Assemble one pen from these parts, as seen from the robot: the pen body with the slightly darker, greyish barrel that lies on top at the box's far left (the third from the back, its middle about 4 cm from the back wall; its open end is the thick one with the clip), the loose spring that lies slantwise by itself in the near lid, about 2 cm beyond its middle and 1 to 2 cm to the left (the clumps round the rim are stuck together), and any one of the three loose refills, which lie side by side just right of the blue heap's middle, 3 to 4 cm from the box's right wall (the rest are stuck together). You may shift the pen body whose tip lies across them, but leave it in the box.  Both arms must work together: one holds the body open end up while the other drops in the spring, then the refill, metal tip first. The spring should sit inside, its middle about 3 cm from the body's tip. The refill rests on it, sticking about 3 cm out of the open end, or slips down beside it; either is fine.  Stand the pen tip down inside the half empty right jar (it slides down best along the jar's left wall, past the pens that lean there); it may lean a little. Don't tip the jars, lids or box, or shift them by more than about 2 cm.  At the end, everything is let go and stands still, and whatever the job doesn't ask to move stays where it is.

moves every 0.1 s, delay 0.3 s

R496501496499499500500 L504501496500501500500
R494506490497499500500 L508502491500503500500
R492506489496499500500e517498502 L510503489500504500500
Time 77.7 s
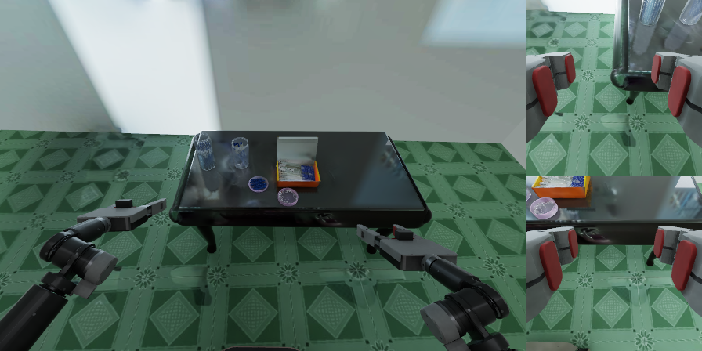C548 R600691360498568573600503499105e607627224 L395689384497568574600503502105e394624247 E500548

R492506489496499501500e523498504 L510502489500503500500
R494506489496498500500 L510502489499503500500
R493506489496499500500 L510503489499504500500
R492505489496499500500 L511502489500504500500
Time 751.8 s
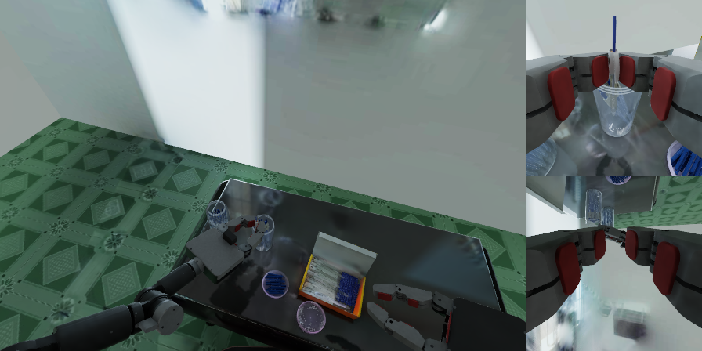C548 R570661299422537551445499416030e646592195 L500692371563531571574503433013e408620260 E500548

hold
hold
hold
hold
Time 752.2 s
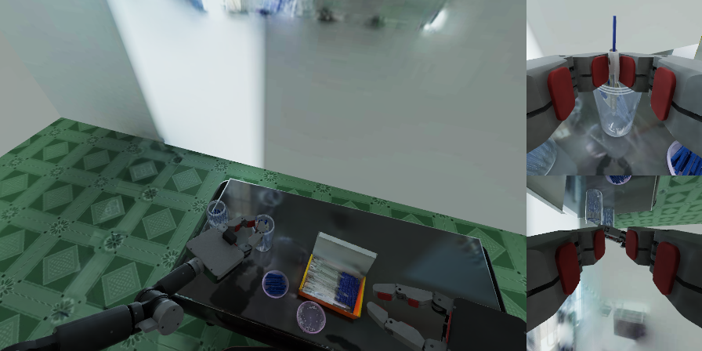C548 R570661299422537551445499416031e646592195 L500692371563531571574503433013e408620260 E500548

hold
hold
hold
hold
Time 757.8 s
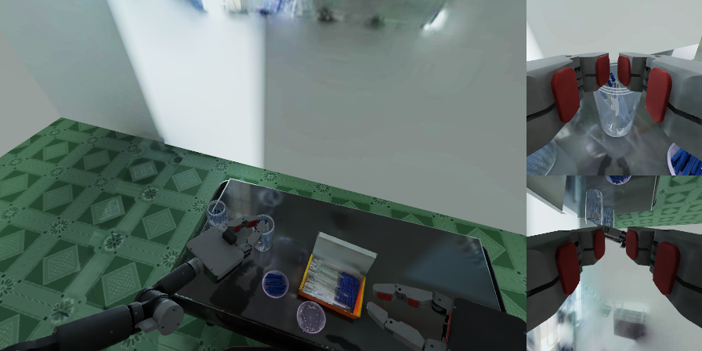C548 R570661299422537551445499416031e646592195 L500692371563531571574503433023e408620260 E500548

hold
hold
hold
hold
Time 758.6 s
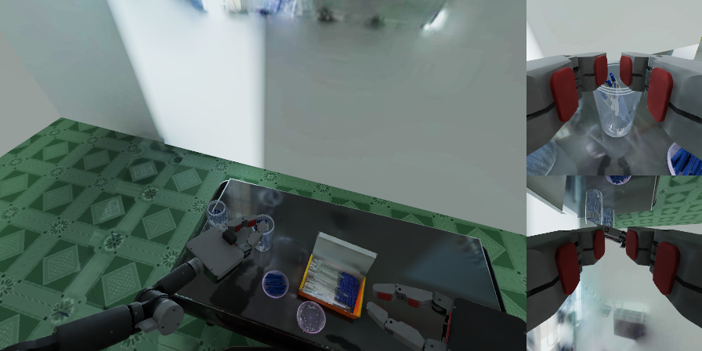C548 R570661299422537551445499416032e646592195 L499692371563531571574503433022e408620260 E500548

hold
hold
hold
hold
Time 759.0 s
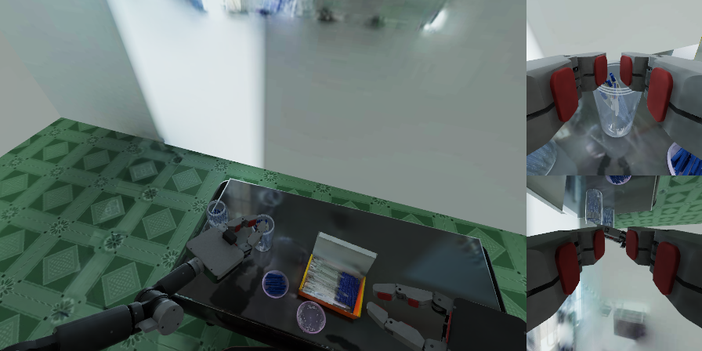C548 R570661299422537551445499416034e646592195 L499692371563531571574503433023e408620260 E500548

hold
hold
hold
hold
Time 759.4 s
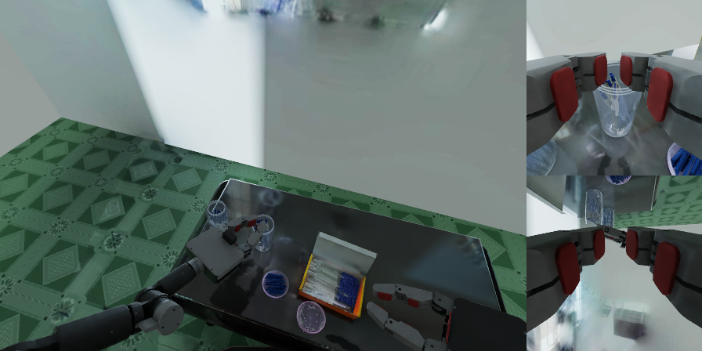C548 R570661299422537551445499416034e646592195 L499692371563531571574503433024e408620260 E500548

hold
hold
hold
hold
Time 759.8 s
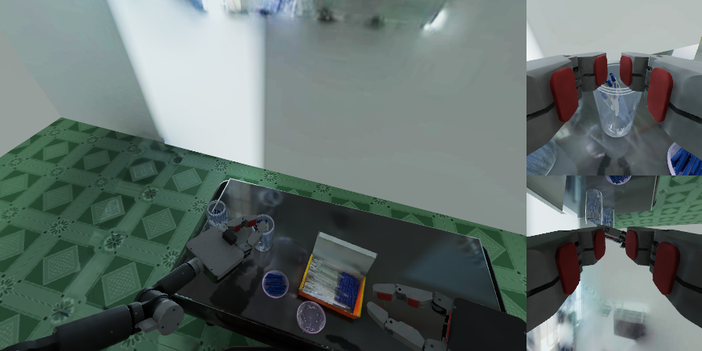C548 R570661299422537551445499416034e646592195 L499692371563531571574503433024e408620260 E500548

hold
hold
hold
hold
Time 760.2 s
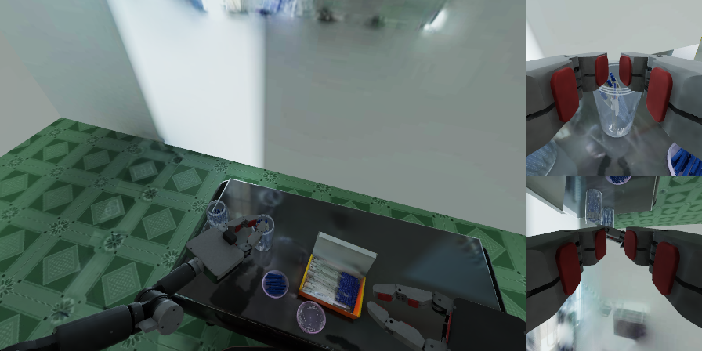C548 R570661299422537551445499416032e646592195 L499692371563531571574503433023e408620260 E500548

hold
hold
hold
hold
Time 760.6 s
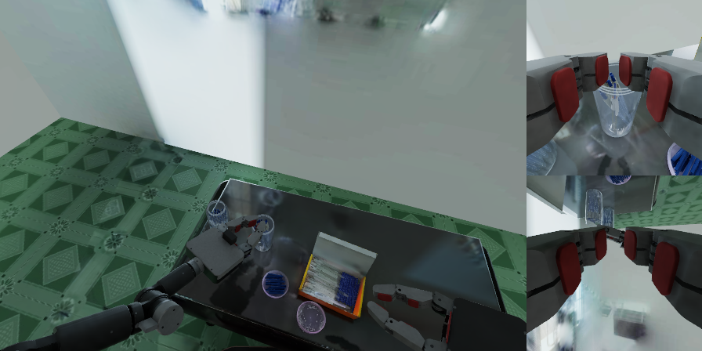C548 R570661299422537551445499416033e646592195 L499692371563531571574503433022e408620260 E500548

hold
hold
hold
hold
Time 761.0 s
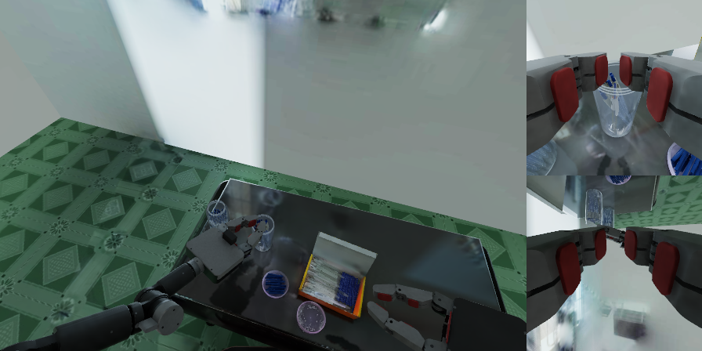C548 R570661299422537551445499416030e646592195 L499692371563531571574503433022e408620260 E500548

hold
hold
L500500500500500500505
L500500500500500500505
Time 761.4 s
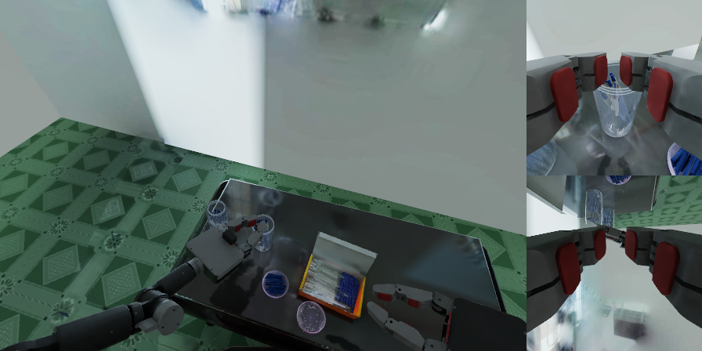C548 R570661299422537551445499416031e646592195 L499692371563531571574503433023e408620260 E500548

hold
hold
hold
hold
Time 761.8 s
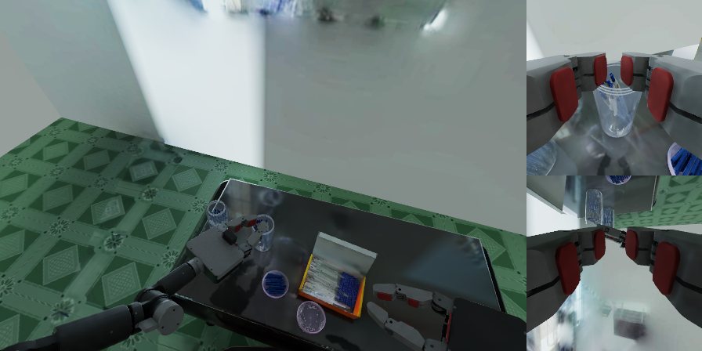C548 R570661299422537551445499416030e646592195 L499692371563531571574503433028e408620260 E500548

hold
hold
hold
hold
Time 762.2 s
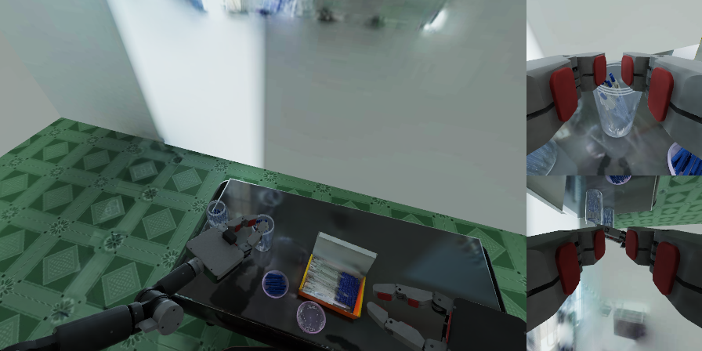C548 R570661299422537551445499416030e646592195 L499692371563531571574503433028e408620260 E500548

hold
hold
hold
hold
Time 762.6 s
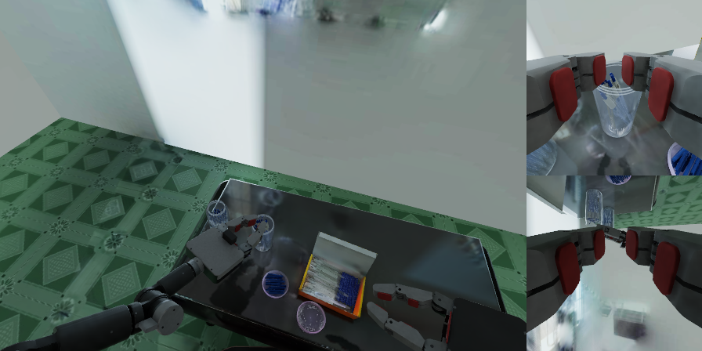C548 R570661299422537551445499416033e646592195 L499692371563531571574503433027e408620260 E500548

hold
hold
hold
hold
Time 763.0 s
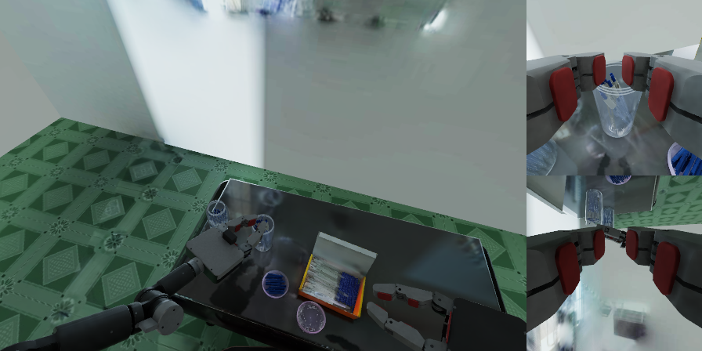C548 R570661299422537551445499416033e646592195 L499692371563531571574503433027e408620260 E500548

hold
hold
hold
hold
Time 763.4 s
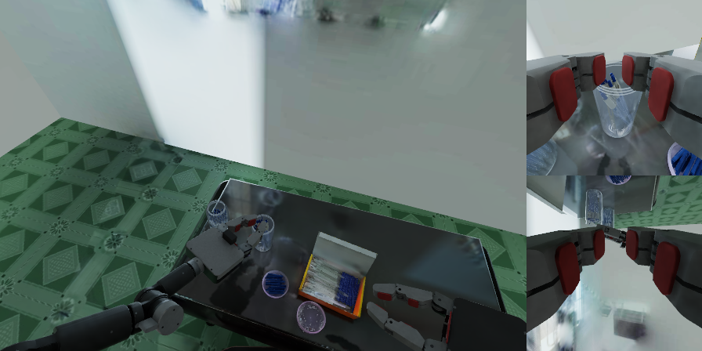C548 R570661299422537551445499416034e646592195 L499692371563531571574503433027e408620260 E500548

hold
hold
hold
hold
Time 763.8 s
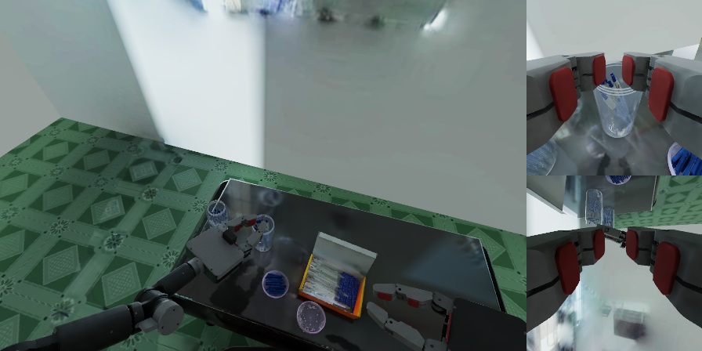C548 R570661299422537551445499416034e646592195 L499692371563531571574503433027e408620260 E500548

hold
hold
hold
hold
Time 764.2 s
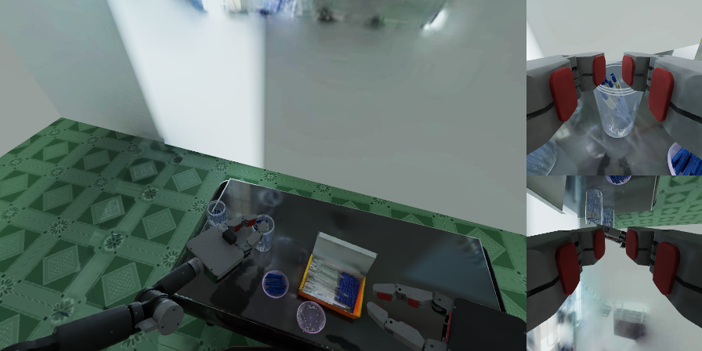C548 R570661299422537551445499416034e646592195 L499692371563531571574503433027e408620260 E500548

hold
hold
hold
hold
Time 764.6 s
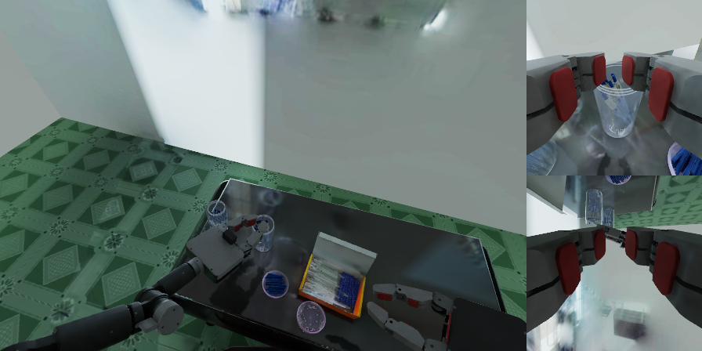C548 R570661299422537551445499416034e646592195 L499692371563531571574503433026e408620260 E500548

hold
hold
hold
hold
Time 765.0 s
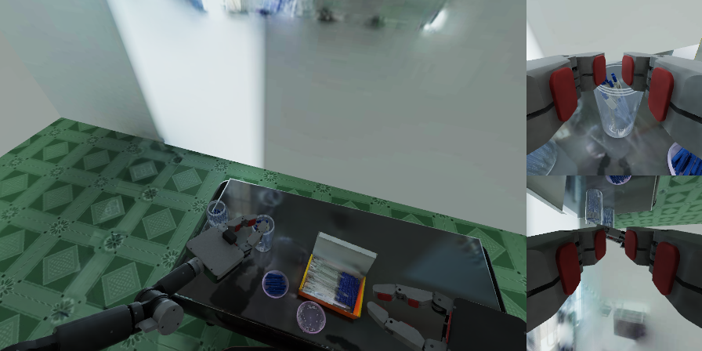C548 R570661299422537551445499416034e646592195 L499692371563531571574503433026e408620260 E500548

hold
hold
L500498500
L500496500500500500505
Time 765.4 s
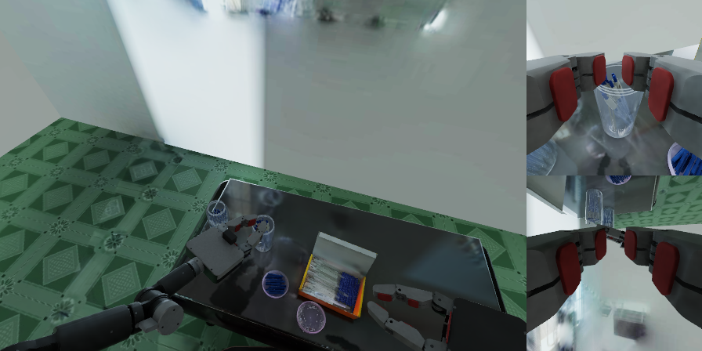C548 R570661299422537551445499416032e646592195 L499692371563531571574503433027e408620260 E500548

L500488500500500500506
L500481500
L493474495
L488469490
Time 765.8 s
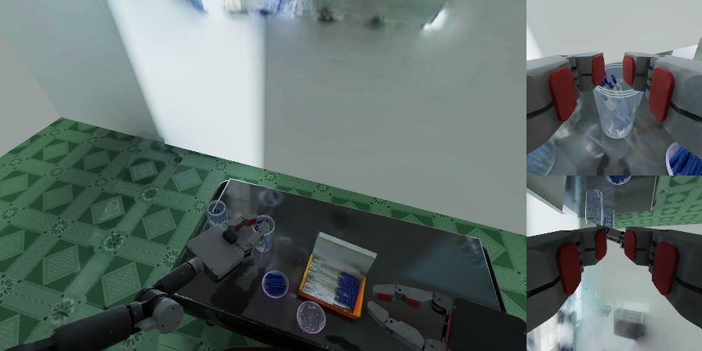C548 R570661299422537551445499416033e646592195 L500689371563531571574503433032e408621256 E500548

L481470483
L478471478
L477472476
L478472475
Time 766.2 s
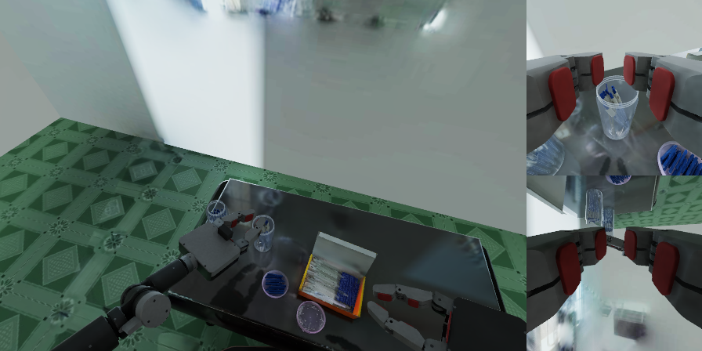C548 R570661299422537551445499416031e646592195 L496677367563531571574503433032e408624241 E500549

L487484486
L496497496
hold
hold
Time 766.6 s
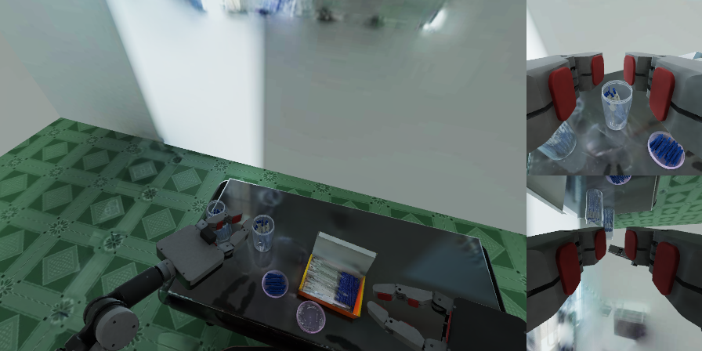C548 R570661299422537550445499416031e646592195 L488667358563531571575503433032e407625228 E500549

hold
hold
hold
hold
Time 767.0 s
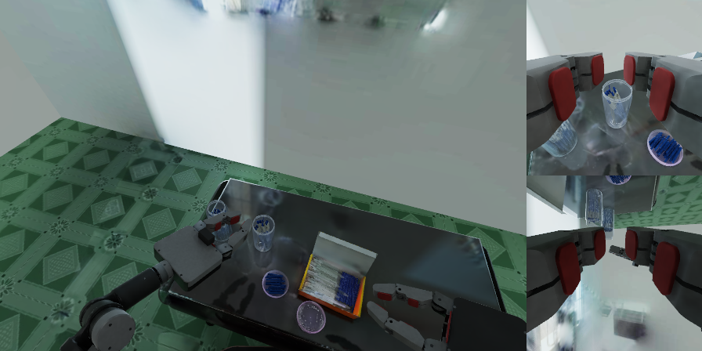C548 R570661299422537551445499416031e646592195 L488667358563531571574503433032e406624227 E500549

hold
hold
hold
hold
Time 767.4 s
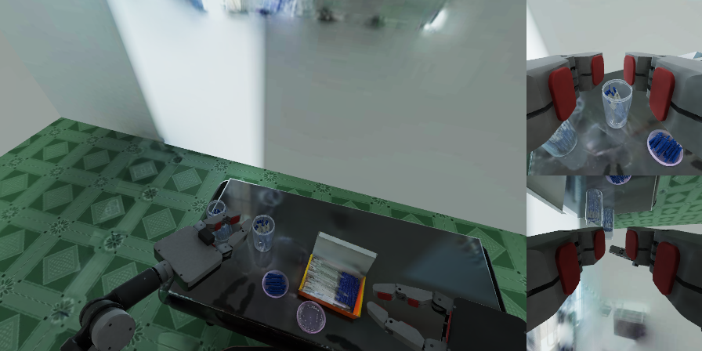C548 R570661299422537551445499416030e646592195 L488667358563531571574503433032e406624227 E500549

hold
hold
hold
hold
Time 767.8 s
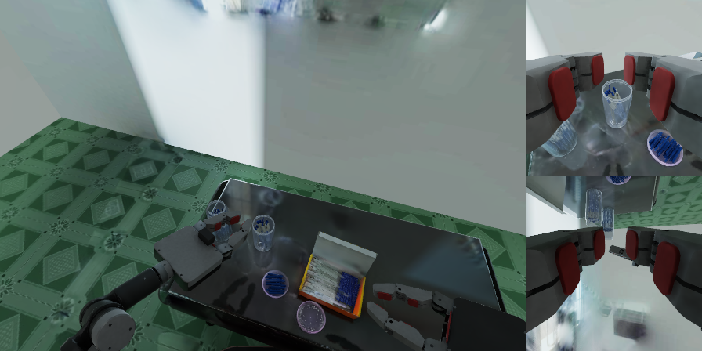C548 R570661299422537551445499416033e646592195 L488667358563531571574503433032e406624227 E500549

hold
hold
hold
hold
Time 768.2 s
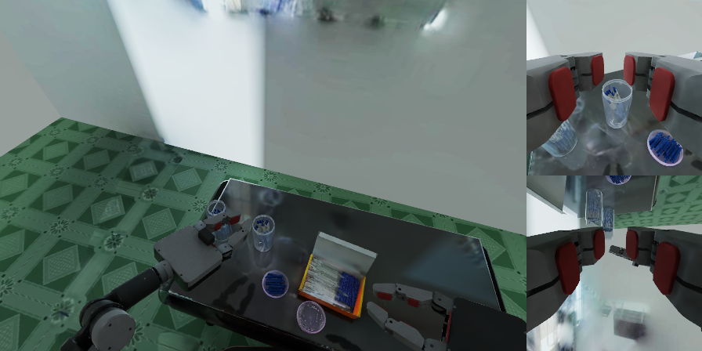C548 R570661299422537551445499416033e646592195 L488667358563531571574503433032e406624227 E500549

hold
hold
hold
hold
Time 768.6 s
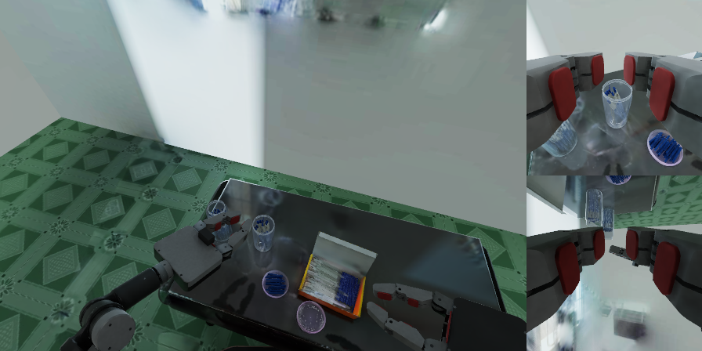C548 R570661299422537551445499416034e646592195 L488667358563531571574503433032e406624227 E500549

hold
hold
hold
hold
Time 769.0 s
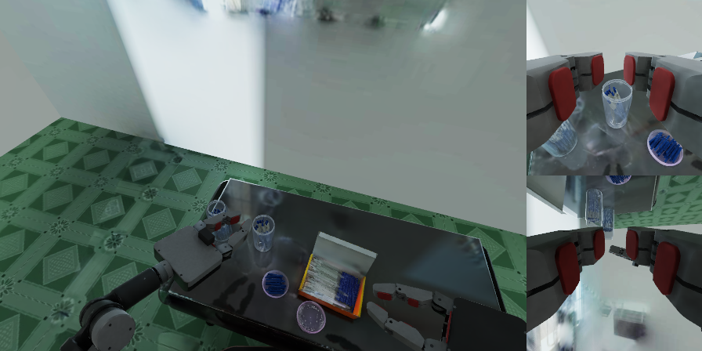C548 R570661299422537551445499416034e646592195 L488667358563531571574503433032e406624227 E500549

hold
hold
hold
hold
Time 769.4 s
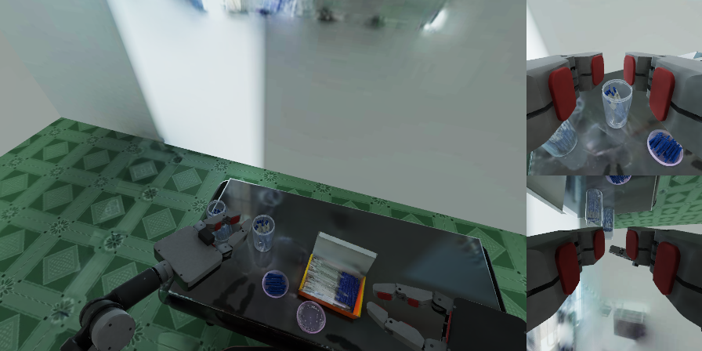C548 R570661299422537551445499416034e646592195 L488667358563531571574503433032e406624227 E500549

hold
hold
hold
hold
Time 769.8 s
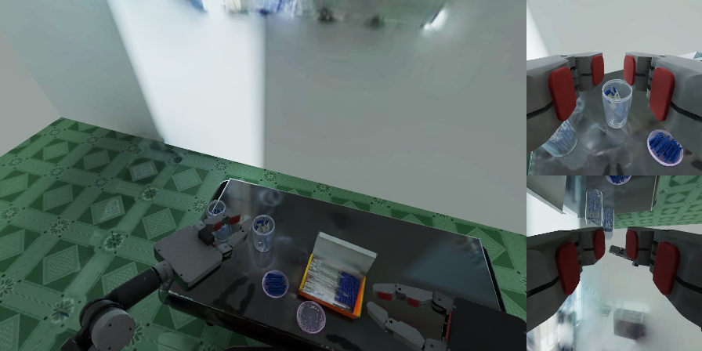C548 R570661299422537551445499416034e646592195 L488667358563531571574503433032e406624227 E500549

hold
hold
hold
hold
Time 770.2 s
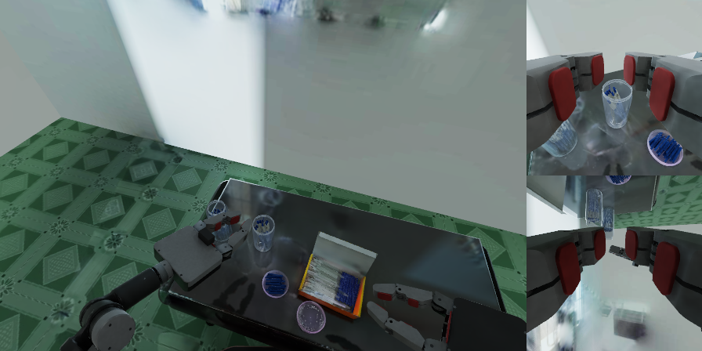C548 R570661299422537551445499416033e646592195 L488667358563531571574503433032e406624227 E500549

hold
hold
hold
hold
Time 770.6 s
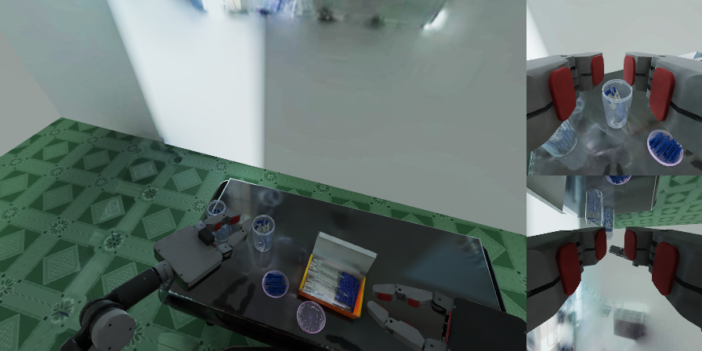C548 R570661299422537551445499416032e646592195 L488667358563531571574503433032e406624227 E500549

hold
hold
hold
hold
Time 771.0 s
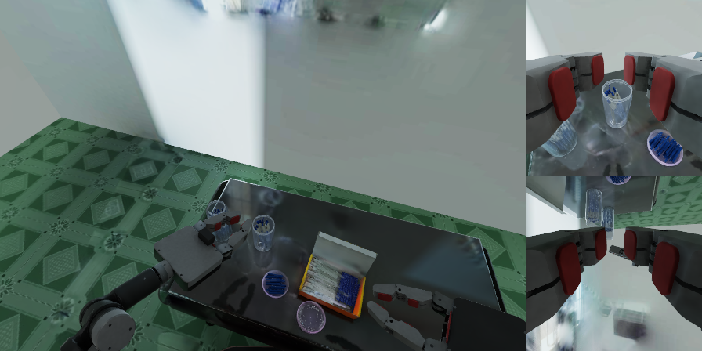C548 R570661299422537551445499416031e646592195 L488667358563531571574503433032e406624227 E500549

hold
hold
hold
hold
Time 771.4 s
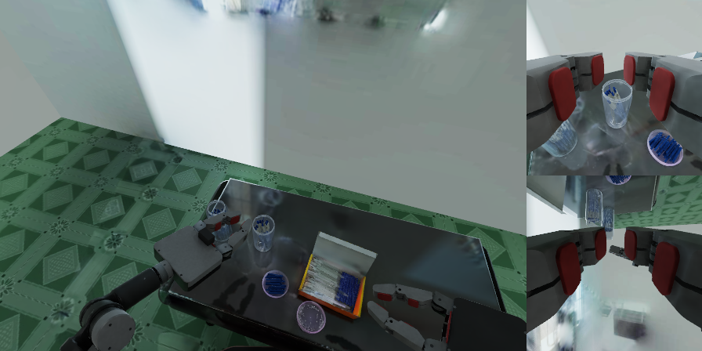C548 R570661299422537551445499416031e646592195 L488667358563531571574503433032e406624227 E500549

hold
hold
hold
hold
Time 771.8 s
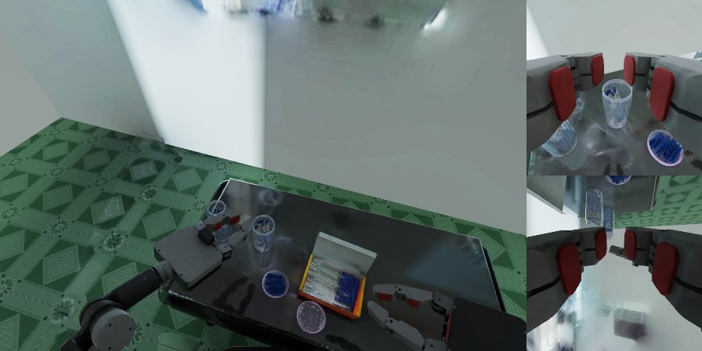C548 R570661299422537551445499416031e646592195 L488667358563531571574503433032e406624227 E500549

hold
hold
hold
hold
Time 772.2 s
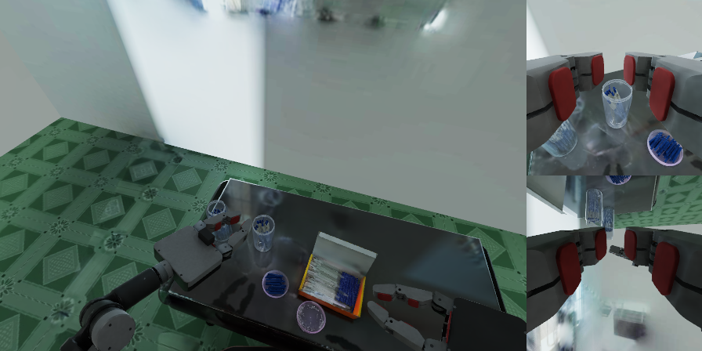C548 R570661299422537551445499416032e646592195 L488667358563531571574503433032e406624227 E500549

hold
hold
hold
hold
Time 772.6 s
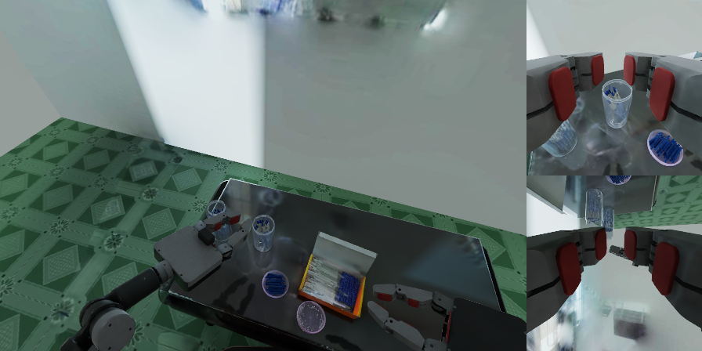C548 R570661299422537551445499416032e646592195 L488667358563531571574503433032e406624227 E500549

hold
hold
hold
hold
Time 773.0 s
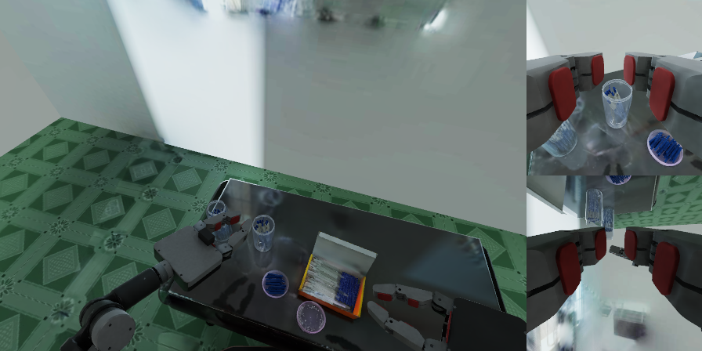C548 R570661299422537551445499416031e646592195 L488667358563531571574503433032e406624227 E500549

hold
hold
hold
hold
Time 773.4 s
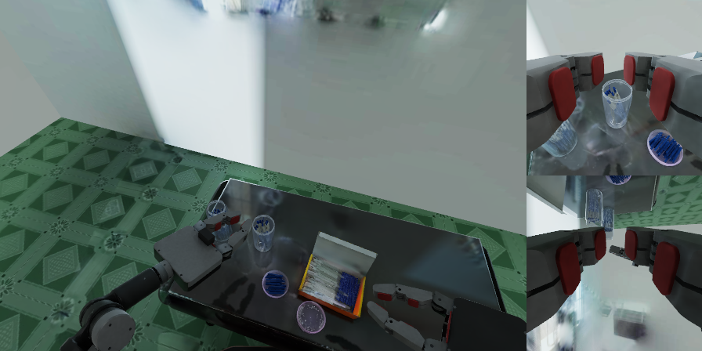C548 R570661299422537551445499416029e646592195 L488667358563531571574503433032e406624227 E500549

hold
hold
hold
hold
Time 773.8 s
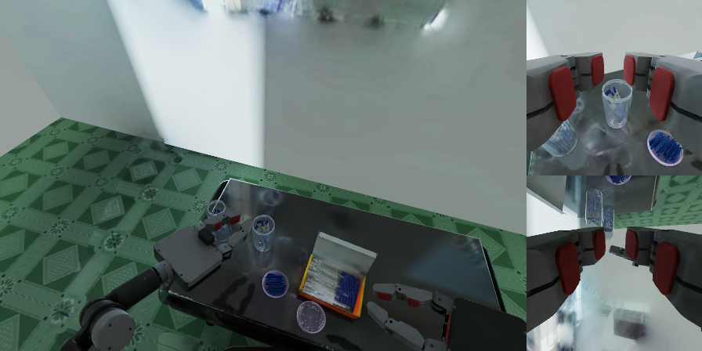C548 R570661299422537551445499416032e646592195 L488667358563531571574503433032e406624227 E500549

hold
hold
hold
hold
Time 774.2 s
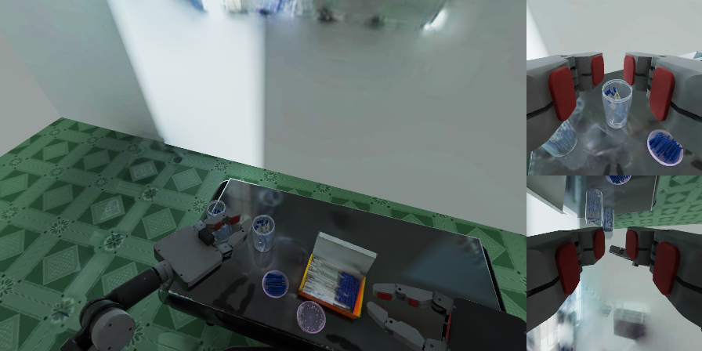C548 R570661299422537551445499416032e646592195 L488667358563531571574503433032e406624227 E500549

hold
hold
hold
hold
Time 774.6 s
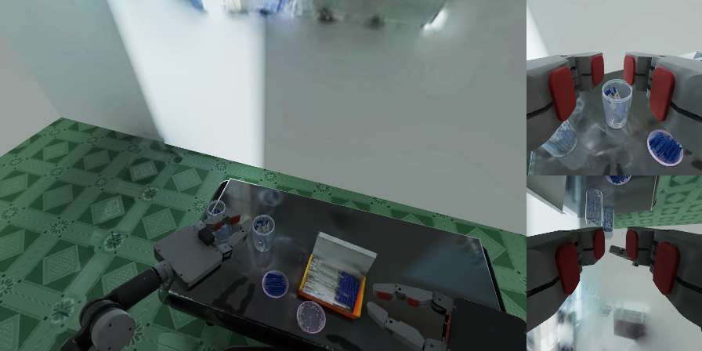C548 R570661299422537551445499416032e646592195 L488667358563531571574503433032e406624227 E500549

hold
hold
hold
hold
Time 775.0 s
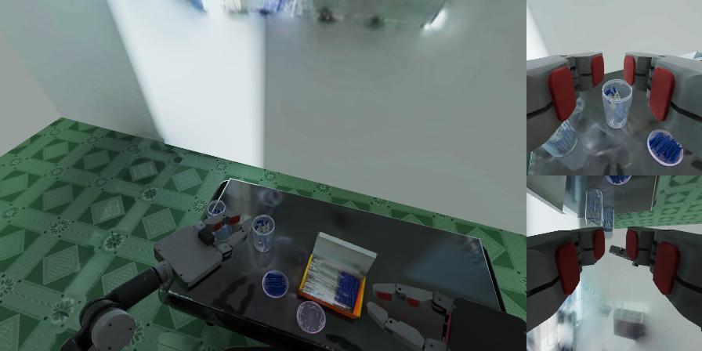C548 R570661299422537551445499416031e646592195 L488667358563531571574503433032e406624227 E500549

hold
hold
hold
hold
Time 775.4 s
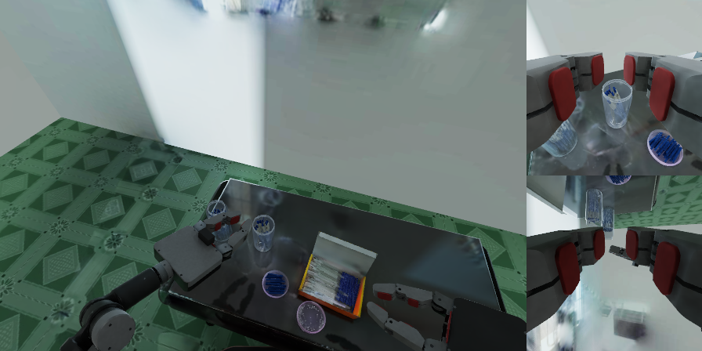C548 R570661299422537551445499416032e646592195 L488667358563531571574503433032e406624227 E500549

hold
hold
hold
hold
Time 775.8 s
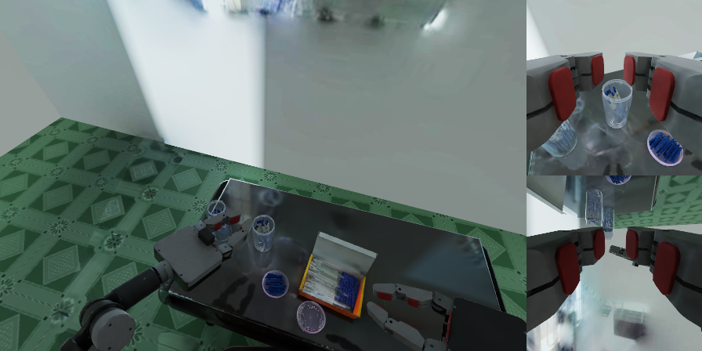C548 R570661299422537551445499416033e646592195 L488667358563531571574503433032e406624227 E500549

hold
hold
hold
hold
